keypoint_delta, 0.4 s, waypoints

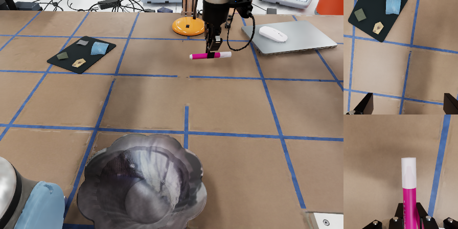R 122 420 660, 0 100 0, 11 0 -99, 18. L -212 154 584, -2 100 -3, 100 3 8, 88. Camera 481, -1 73 68, 100 1 0

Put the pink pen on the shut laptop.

R636471573509501483492501519
